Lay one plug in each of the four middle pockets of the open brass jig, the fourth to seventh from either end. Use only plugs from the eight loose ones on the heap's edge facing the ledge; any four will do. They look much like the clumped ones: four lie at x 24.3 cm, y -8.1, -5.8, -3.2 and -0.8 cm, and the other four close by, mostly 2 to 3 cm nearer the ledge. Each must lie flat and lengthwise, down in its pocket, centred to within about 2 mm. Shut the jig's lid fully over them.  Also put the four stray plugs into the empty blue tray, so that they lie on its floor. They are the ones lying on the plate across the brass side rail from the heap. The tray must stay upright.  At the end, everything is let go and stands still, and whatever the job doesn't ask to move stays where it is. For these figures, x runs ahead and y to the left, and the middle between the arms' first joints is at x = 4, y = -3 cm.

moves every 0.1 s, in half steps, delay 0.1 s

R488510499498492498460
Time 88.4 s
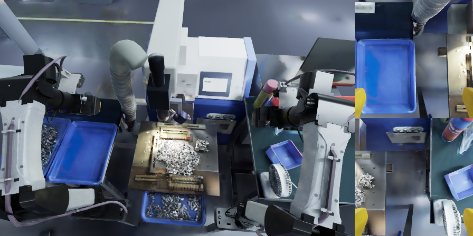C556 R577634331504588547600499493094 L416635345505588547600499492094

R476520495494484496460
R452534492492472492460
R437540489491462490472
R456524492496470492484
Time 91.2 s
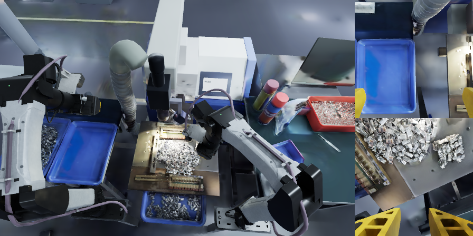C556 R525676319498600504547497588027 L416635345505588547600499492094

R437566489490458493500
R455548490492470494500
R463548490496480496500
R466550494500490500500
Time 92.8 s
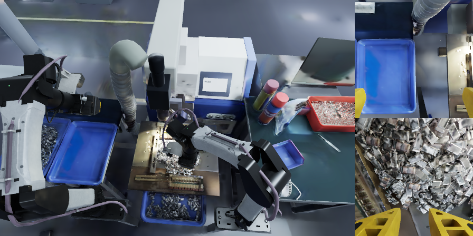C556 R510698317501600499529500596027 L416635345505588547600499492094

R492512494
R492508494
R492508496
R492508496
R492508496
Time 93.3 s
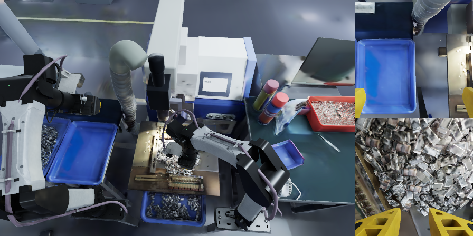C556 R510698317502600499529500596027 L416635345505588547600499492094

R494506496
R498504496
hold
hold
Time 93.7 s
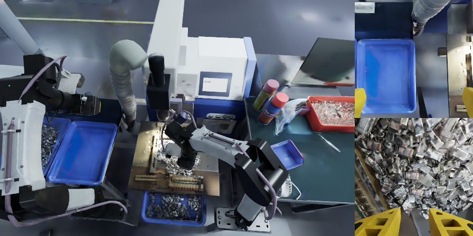C556 R510699317502600499529501596027 L416635345505588547600499492094

hold
hold
R496510502
R492518504
R494520502
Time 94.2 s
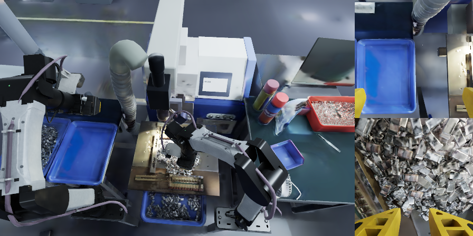C556 R509700317501600499529500596027 L416635345505588547600499492094

R498518500
R498516500
R498514500
R500516500
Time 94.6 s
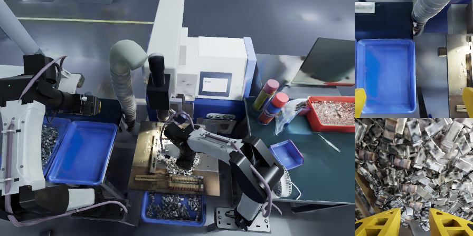C556 R508703318502600499529500596027 L416635345505588547600499492094

R502516498
R502512498
R502506498
hold
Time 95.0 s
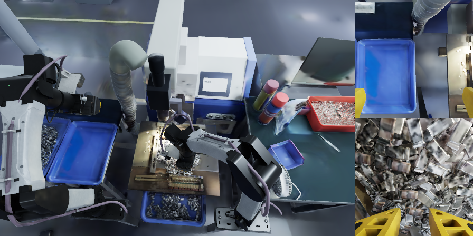C556 R508705317502600499529501596027 L416635345505588547600499492094

hold
hold
R500502500500500500484 L510514501500508500460
R500502500500500500484 L522526501500518502460
R500500500500500500493 L540544504502532502460
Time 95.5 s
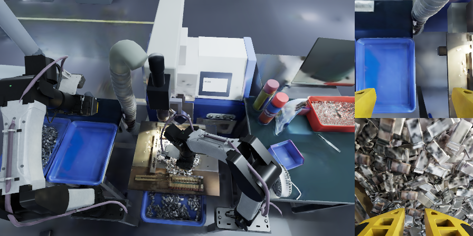C556 R508705318502600499529500596017 L416638345505590544600499491055

R500500500500500498494 L556548503504544502469
R500500500500500500494 L548532500506536502480
R500472500506500506494 L552532499506540500495
R500444500513500511504 L558538501506544500500
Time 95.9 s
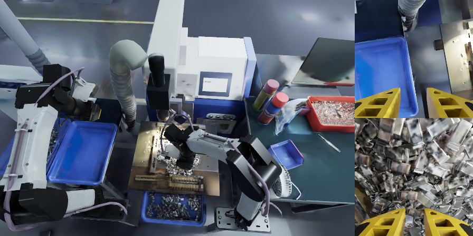C556 R508705318502600499529500596017 L422647346511590542597501474024

R500442500513500511500 L550530499506538500500
R496452500511496509500 L554536499504542500500
R500474492504492504500 L558540503506546500500
R501484490502492500500 L552532499506540498500
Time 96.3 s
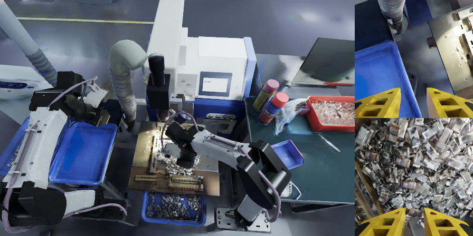C556 R508700318497600504529497596017 L430655346517590539590502455024

R499484484502486500500 L552536499504542498500
R499484478502480500500 L558542503506544498500
R501482482502482500500 L552534501504538498500
R501482480502478500500 L554544499502542498500
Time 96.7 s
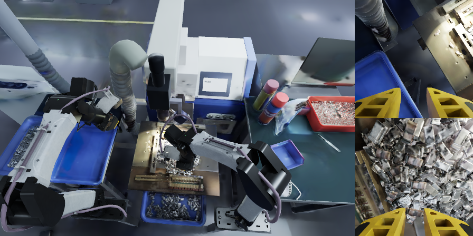C556 R507700315498600503523498597017 L436663346524590536580503440024

R499482476502474500500 L558550503502546498500
R499482478502478500500 L552546501500540496500
R499482478500476500500 L554548499498542498500
R499482476500474500500 L560550503502546498500
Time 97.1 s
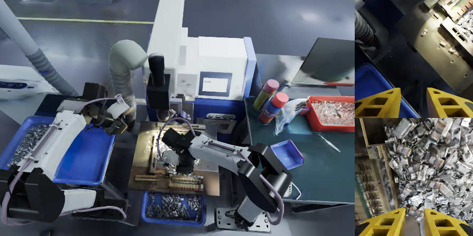C556 R507700311499600501513499599017 L442670347529591531567504426024

R499482480502476500500 L552542499500538496500
R499482478502474500500 L552548497500540496500
R499484476500472500500 L558550501502544496500
R501484480500478500500 L552544499500540496500
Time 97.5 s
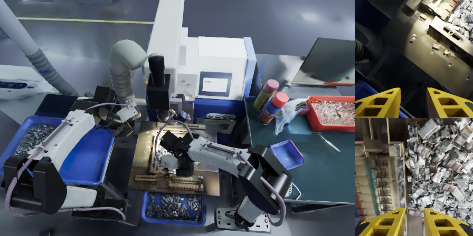C556 R506700308501600500501500600017 L449679348533591525552505415024

R499488482500476500500 L554550495498542498500
R499490480500472500500 L560552499502546496500
R499490482500476500500 L552542497500538496500
R499498482500482500500 L544546492498532496500
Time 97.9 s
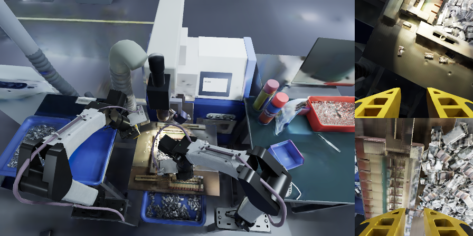C556 R505700305502600499490501599017 L456688348536592516535503406024

R499504484502488502500 L540542496502526494500
R499508482502492502500 L538546494500524494500
R495506488502494502500 L534542490496520496500
R496498494 L528528493498516494500
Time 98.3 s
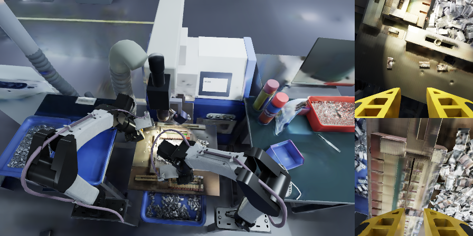C556 R506703301503600498486502599017 L460695348537592513525504403024

R496498498 L526522493500512494500
R498500498 L522520493500508494500
R496502498 L522520493498508494500
R498502498 L518522493498506494500
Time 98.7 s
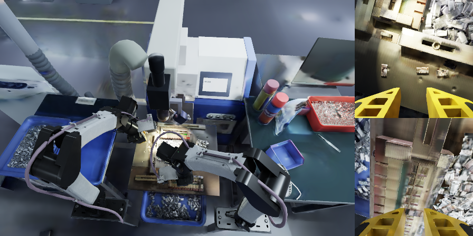C556 R505704301503600499484502599017 L461698348537592513523504403024

R498502498 L518520493498506494500
R500504498 L520520491498506494500
R498504500 L520518493498504494500
L518512493498504494500
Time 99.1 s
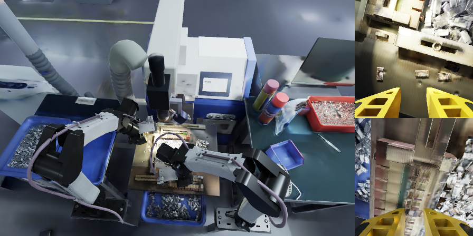C556 R505704301502600499484501599017 L462701348537592513522505403024

L516506493498504494500
L514504495498504494500
L514504495498504494500
L514504495498504494500
L514502495498504494500
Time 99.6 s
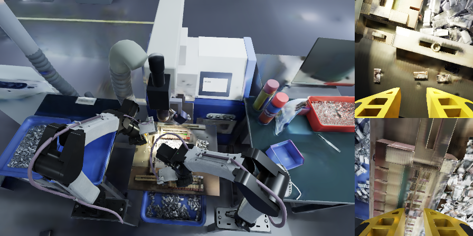C556 R505705301502600499484501599017 L462702348538592513522505402024

L514502495498502496500
L510500497
L506500498
hold
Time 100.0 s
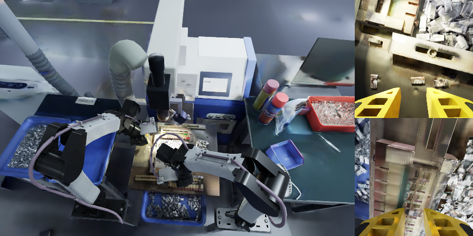C556 R505705301502600499484501599017 L464702347539591511520504402024

hold
hold
R500500498 L502510500498500500500
R498500498 L504520500496500500500
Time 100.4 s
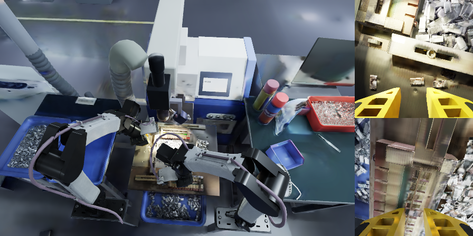C556 R505705301502600499484501599017 L464702347540591511520503402024

R498500498 L504524500494500502500
R498500500 L502518498494500502500
L502512500
L504510504498500502500
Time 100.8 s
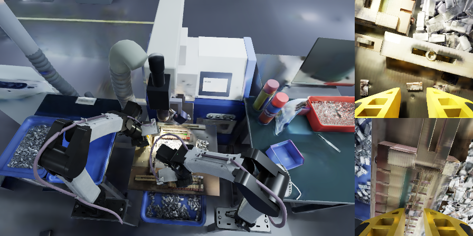C556 R505705300502600499484501599017 L464706347539592508520500402024

L504512504
L504516504496500502500
L502510506
L502502508
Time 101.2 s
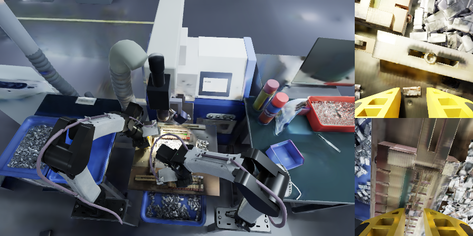C556 R505705300502600499484501599017 L465709346538592506520498402024

L502500508
L502500508
L502500508
L502500508
L502500508
L502500508
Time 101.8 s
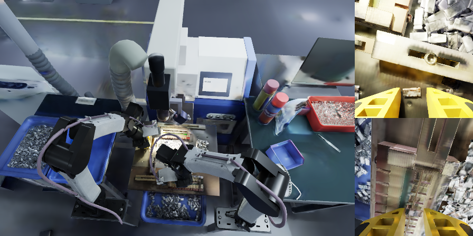C556 R505705300502600499484501599017 L465709346538592506520498402024

L500500506
L498500504
hold
hold
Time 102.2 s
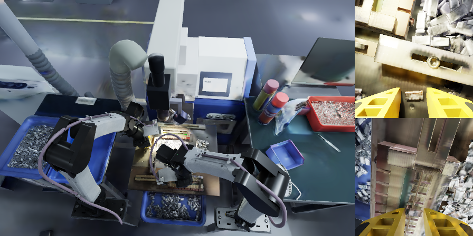C556 R505705300502600499484501599017 L466709347539592506520498402024

L496500502
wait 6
R500500500500500500514 L496500502500500502487
R500500500500500500510 L496500500500500502487
R500500500500500500505 L498500498500500500493
hold
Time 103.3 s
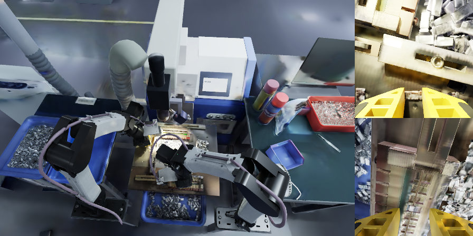C556 R505705300502600499484501599027 L465709348538592507520499402015

L500500496
L500500496
L500500496500500500506
L500500496
L500500496
R500470500504500508500 L496464496510500495500
R500440500511500515500 L492428496522500491500
R498442504511502515500 L472426493520500491500
R498464506507506510500 L456442492516502491500
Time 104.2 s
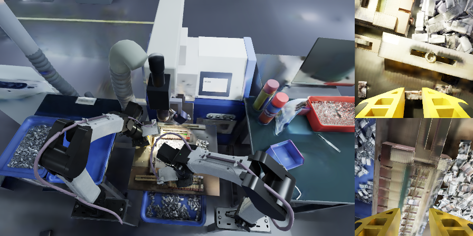C556 R504699301495600504485495599027 L464702347539591513520505402015

R502492508498510500500 L431476486506502496500
R505496510496512496500 L423488476502504496500
R503496516498514496500 L425484478506506494500
R495494522498516498500 L427482484506506494500
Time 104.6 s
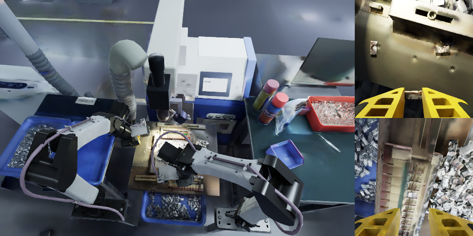C556 R504699300496600503488496599027 L450701344537592513524504403015

R492490530500520500500 L429486486504506496500
R492488534500522500500 L427490488502506500500
R494488534500522500500 L425494492502504502500
R492488534498522500500 L424496496502504504500
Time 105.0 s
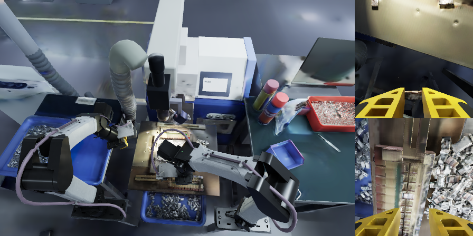C556 R504699303497600503496497600027 L436701341535593511526501403015

R492488534498522500500 L422500500502502506500
R492488534500522500500 L418504504500502508500
R494490534500522500500 L414506508501502510500
R494490534500522500500 L411506513503502512500
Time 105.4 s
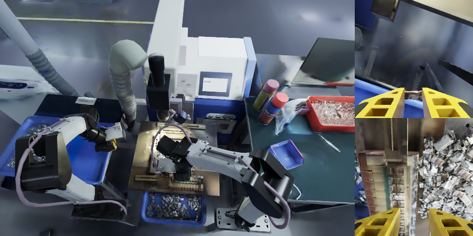C556 R503698306498600502505498600027 L423703339531595507529498404015

R494490534498522500500 L411512515501502512500
R494488534498522500500 L413518513499500512500
R494488534498522500500 L414524510499500514500
R494490534500522500500 L428538510501500510500
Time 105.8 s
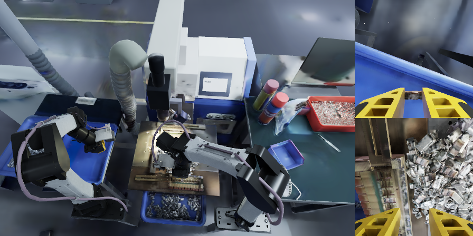C556 R503698309500600501514499599027 L409708338525597504532495405015

R494492534500524500500 L439554513504502506500
R496492534500524500500 L449562515506504504500
R496494534498526498500 L464560508504504502500
R496496536498528498500 L478556501
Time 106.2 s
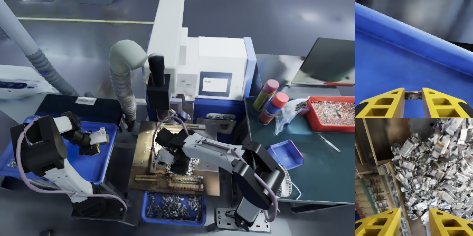C556 R502698312501600500524500597027 L400718340521598505532498405015

R494504536498524500500 L490538497
R496510534500522500500 L498520492
R495514528500516500500 L498506496502502496514
R495516524500510502500 L498504500504500498512
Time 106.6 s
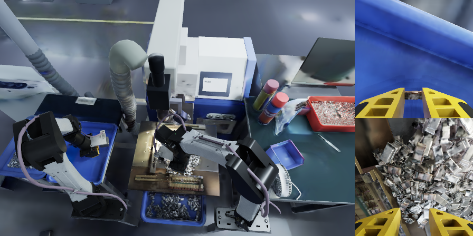C556 R503701314503600498533501594027 L399722339521598504531497405020

R493514524502506504500 L498504500504500498507
R497514520502506502500
R503514514 L502484498506500500500
R507512510 L502468500510500501500
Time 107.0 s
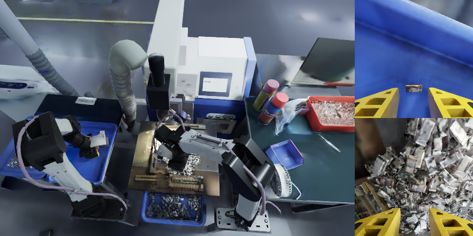C556 R501703316501600500534500594027 L399722339521598504531497405027

R506512508 L502456504514500503500
R508512508 L499448512516500505500
R508512506 L499454510514500503500
R508512506 L502464506512500501500
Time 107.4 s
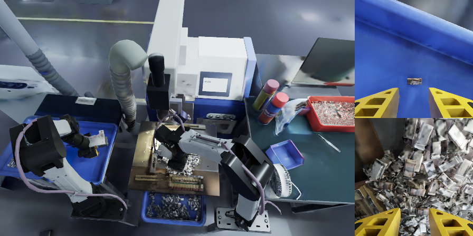C556 R501703316501600500534500594027 L399718340518598510530504405027

R508510508 L504468502510500501500
R508510508 L504468502510500501500
R508510506 L504466504510500501500
R506508506 L504466502510500501500
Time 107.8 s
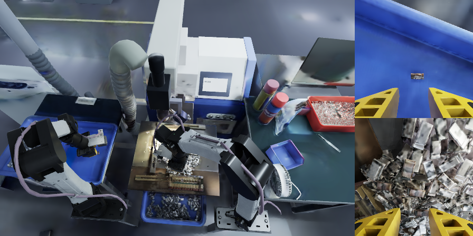C556 R501704317502600499535500594027 L398715340517598513530508405027

R504506504 L504474502508500500500
R504504502 L504480502
R502504500 L504484502
R502504500 L504484502
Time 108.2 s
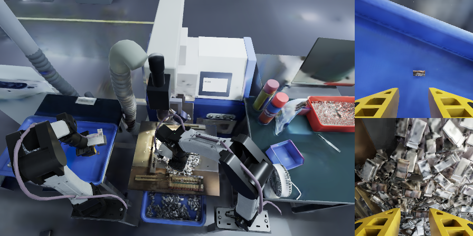C556 R501704317502600499536500593027 L398713340516598515530509405027

R502504500 L504484502
L504488504
L504492502
hold
